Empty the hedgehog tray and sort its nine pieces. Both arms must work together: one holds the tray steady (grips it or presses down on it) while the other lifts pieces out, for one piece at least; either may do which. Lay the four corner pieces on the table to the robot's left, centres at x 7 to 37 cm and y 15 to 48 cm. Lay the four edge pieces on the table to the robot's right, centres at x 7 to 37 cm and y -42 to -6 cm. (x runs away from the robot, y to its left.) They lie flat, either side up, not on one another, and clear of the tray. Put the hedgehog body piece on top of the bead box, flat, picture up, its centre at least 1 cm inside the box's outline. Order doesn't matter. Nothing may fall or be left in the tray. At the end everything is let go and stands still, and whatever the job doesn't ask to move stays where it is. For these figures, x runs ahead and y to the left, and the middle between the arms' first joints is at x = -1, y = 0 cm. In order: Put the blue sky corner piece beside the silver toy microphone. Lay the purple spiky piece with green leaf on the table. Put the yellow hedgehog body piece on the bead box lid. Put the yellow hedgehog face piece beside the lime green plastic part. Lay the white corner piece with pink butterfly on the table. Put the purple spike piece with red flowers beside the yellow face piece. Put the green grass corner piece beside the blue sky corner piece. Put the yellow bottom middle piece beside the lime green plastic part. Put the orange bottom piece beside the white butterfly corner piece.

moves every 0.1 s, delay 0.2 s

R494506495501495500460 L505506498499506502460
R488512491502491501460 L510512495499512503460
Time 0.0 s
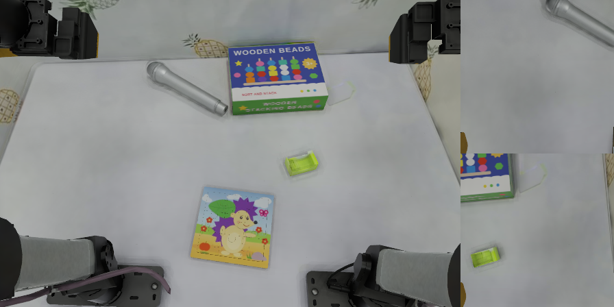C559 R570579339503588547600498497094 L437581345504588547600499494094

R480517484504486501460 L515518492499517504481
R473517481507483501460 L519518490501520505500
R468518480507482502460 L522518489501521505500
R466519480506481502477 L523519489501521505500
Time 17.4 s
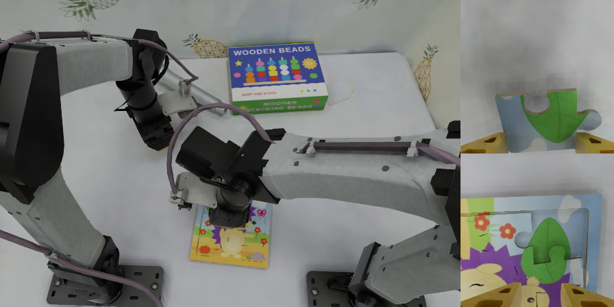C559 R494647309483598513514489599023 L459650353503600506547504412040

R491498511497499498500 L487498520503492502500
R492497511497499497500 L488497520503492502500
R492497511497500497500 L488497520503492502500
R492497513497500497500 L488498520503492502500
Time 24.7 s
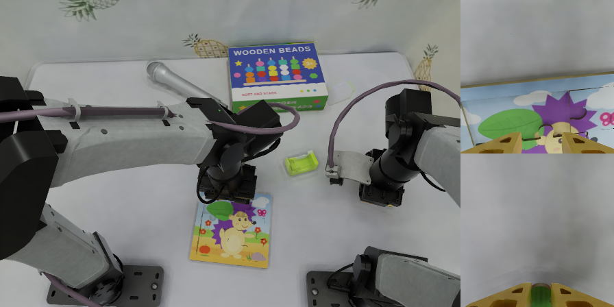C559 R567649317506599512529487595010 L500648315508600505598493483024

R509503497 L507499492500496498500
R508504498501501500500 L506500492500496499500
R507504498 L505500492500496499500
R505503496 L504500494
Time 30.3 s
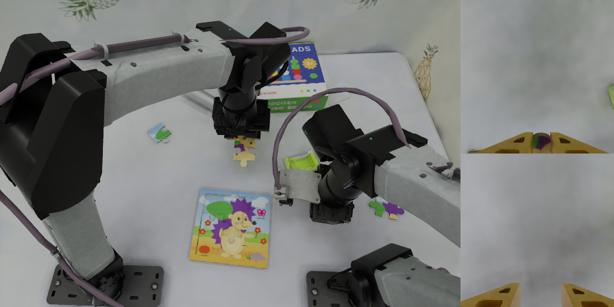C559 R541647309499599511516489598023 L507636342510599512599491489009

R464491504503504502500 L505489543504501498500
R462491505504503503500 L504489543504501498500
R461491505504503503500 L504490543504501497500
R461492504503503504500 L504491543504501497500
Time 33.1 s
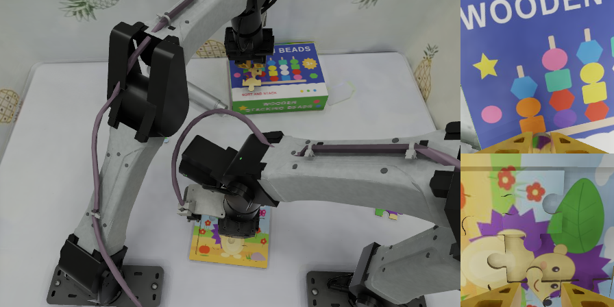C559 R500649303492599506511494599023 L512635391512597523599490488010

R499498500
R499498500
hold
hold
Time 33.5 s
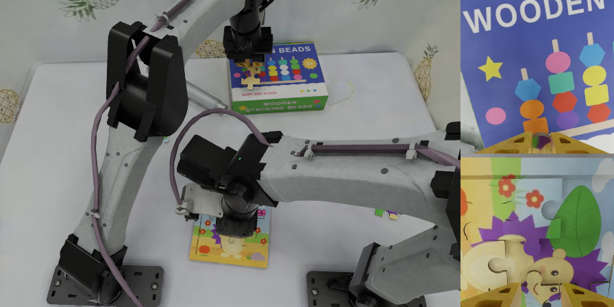C559 R499648303491599507511494599023 L512635391512596523599490488010

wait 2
R506511499497500495500 L501505499499501500500
R511522497495499490500 L500512499498500501500
R513527496494499488500 L500515499497500501500
R514524496494499489500 L499519499496500502500
R511517497496499492500 L499517499497500502500
R509513498497499494500 L499513499
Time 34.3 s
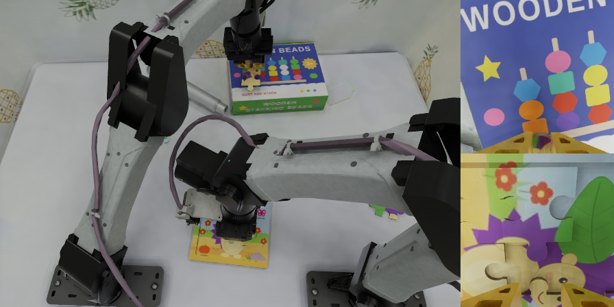C559 R500653302497600503510497599023 L512636391513597522599490488010

R508509499498499495500 L499506499
R507506500498499496500 L499505499
R506505500499499497500 L499505499
R506505500499499497500 L499505499
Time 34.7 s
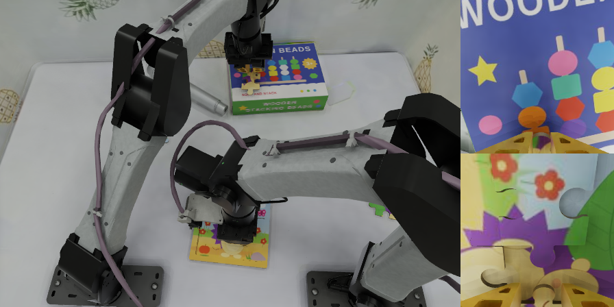C559 R502656302502600500510499599023 L512640391512597520599491488010

R506505500499499497500 L499505499
R506505500499499497500 L499506499
R506505500499499497500 L499505499
R506505499499499497500 L499505498
R506505498499500498483 L499503499499500500515
R506505498499500498483 L499502499499500500515
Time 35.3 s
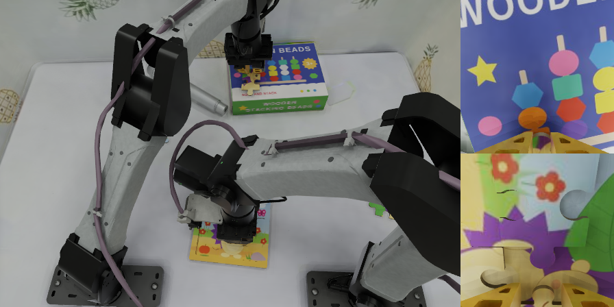C559 R501656302502600500509500600023 L512640391511597520599491488010

R506505499499500498493 L500501499499500500509
R506505499
R506505499
R506505499
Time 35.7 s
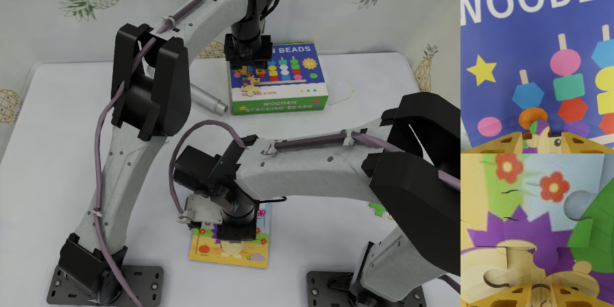C559 R501656301502600500509500600010 L512641391511597520599491488023

R504498500500500500500
R502492501502501502500
R500485502503501505500
R497478504505501508500 L500498501
R495474505506501510504 L500497502
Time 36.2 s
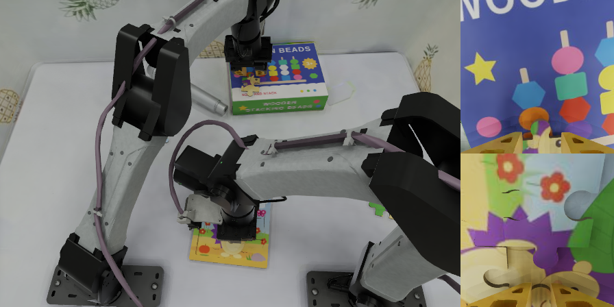C559 R501656301502600500509500600010 L512641391511598519599491488023

R496475504506501510500 L500497502
R501473503504500506500 L500497502
R505471502502499502500 L500498502
R508465508
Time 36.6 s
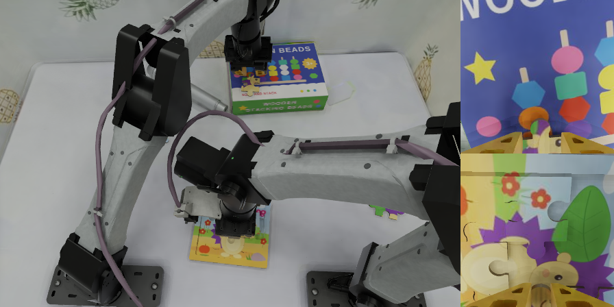C559 R499650303494600504509496600010 L512641391511598518599491488023

R505458516504498504500
R509457522505498505500 L500492500502500499500
R514460524505496504500 L501484500503500498500
R519467526504496503500 L501477500504500498500
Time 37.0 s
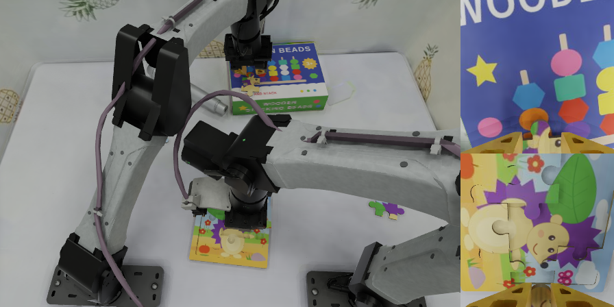C559 R504641304497600503509497600010 L512641391511597519599491488023

R522471526504495503500 L501471501506500497500
R524474527504494503500 L501465501507500496500
R525476527504493503500 L501459501508500496500
R526479527505493503500 L501460491506500496500
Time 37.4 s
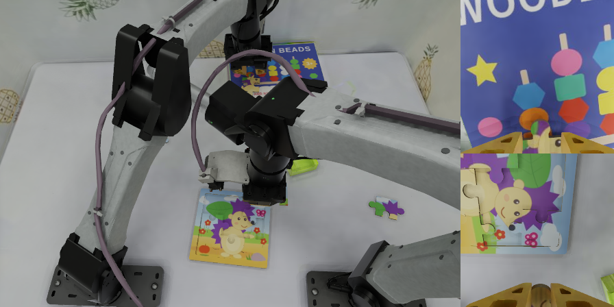C559 R513634312498600503509497600010 L512640391511597519599491488023

R526482526505493502500 L501465482504500498500
R527484526504493502500 L501471469502500499500
R527486527504493502500 L503475462501500499500
R528490527504492501500 L506478456
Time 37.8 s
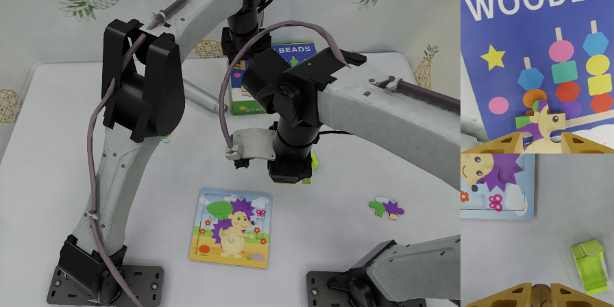C559 R523631321499600504507496600010 L511634389512597521599490488023

R527494525503492500500 L508479455501500498500
R528498524502492500500 L505481455
R528499526502493500500 L504484456501499499500
R527502527503493500500 L503486456500499499500
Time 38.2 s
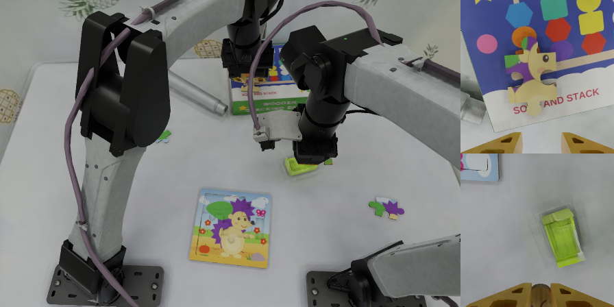C559 R534630329500600505504495600010 L511632375512598518599490486023

R526504529504493500500 L503488456
R526507527503493500500 L502489456501498499500
R526509527503494500500 L501490456501498500500
R524514525503494500500 L501492457501498500500
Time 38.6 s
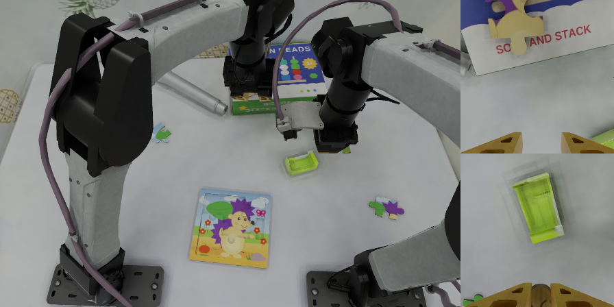C559 R544633336501600504501496600010 L512632361511598514599491486023

R522517524504494499500 L501494458501498500500
R519522520503494499500 L500496458
R517527514502495499500 L499497458501497500500
R512531505500495498500 L498498458501497500500
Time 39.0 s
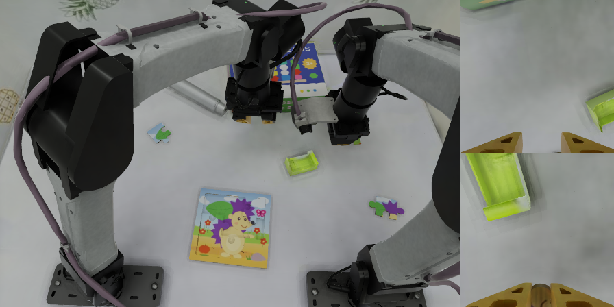C559 R552640345502600507497493600010 L513632347510599511598491485023

R508533498498496498500 L498500459501497500500
R504521495498497498500 L498502460501497500500
R504510495 L498504460501497500500
R503502496 L498507461501497500500
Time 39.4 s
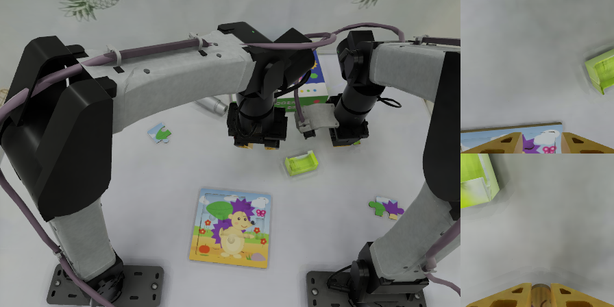C559 R556650349502600508493492599010 L513634333509599508599492485023

R502501497 L497508461501497500500
R502501497 L497511462501497500500
R502501497 L497513464501497499500
R502500498 L496508476501497499500
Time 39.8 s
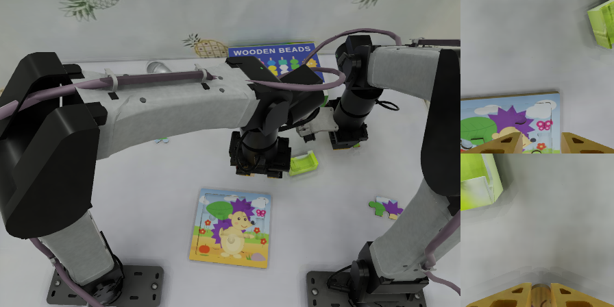C559 R556651348503600508492493599010 L514638320507600505599493484023

R501499499 L495508480501497499500
R501498500 L497508482501497499500
R500497500 L497509481
R500497501 L497507484
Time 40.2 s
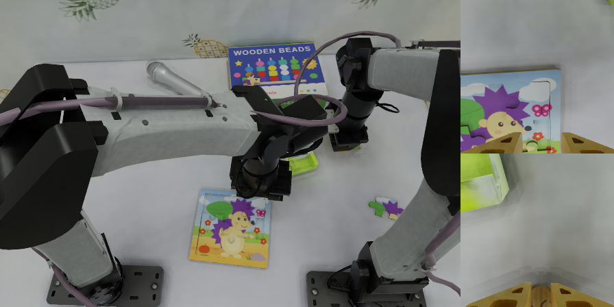C559 R556652347503600507492494599010 L513643313507600504599494485023

R500497501 L497507487
R500497501 L497506489
R500497501 L497506490501499499500
R500498501 L496505491
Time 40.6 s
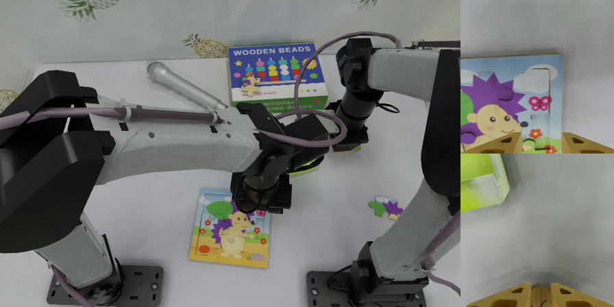C559 R556652347503600507492494599010 L513647309506600503599494486023

L496506491
L496507491500499500500
L497506491
L497505492
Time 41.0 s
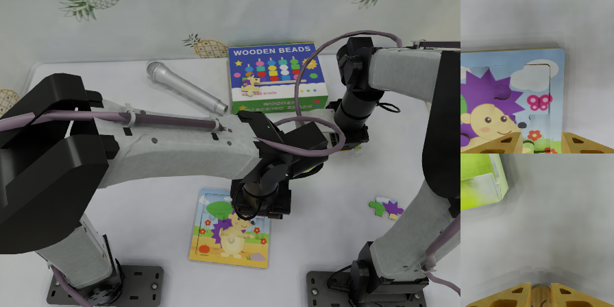C559 R556652348503600508492493599010 L513649307506600503599494486023

L496505492
L495504493
L496503494
L496503494
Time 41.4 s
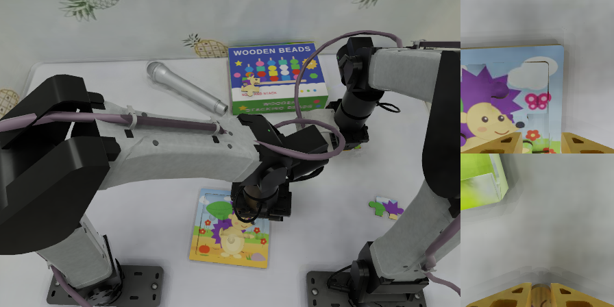C559 R556652348503600508492493599010 L514649307507600503599494487023

L497501496
L499499498
L500498500
L501497500
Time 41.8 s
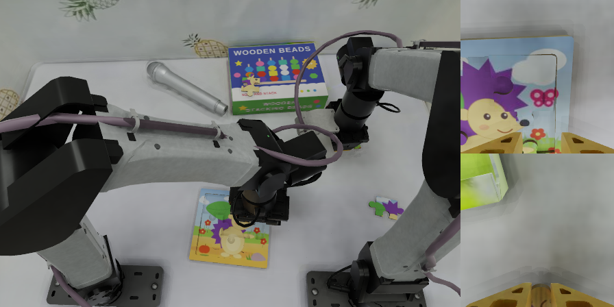C559 R556652348503600508492493599010 L512651305505600502599495487023

L501497501
L501497501
hold
hold
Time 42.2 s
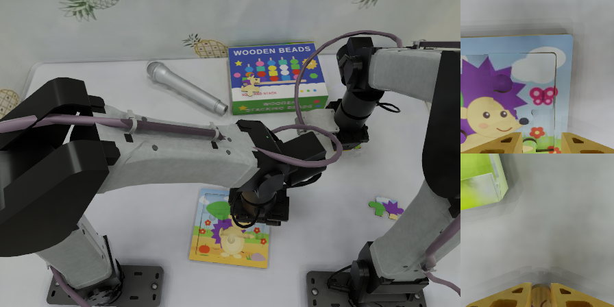C559 R556652348503600508492493599010 L513651305506600503599494487023

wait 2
R500506497497500500500 L495507500499502503500
R500513495495500500500 L491514500498503507500
R500517493493500500500 L489519499497503509500
R500520492492500500500 L488523497496503510500
R500518492492500500500 L490521497496502509500
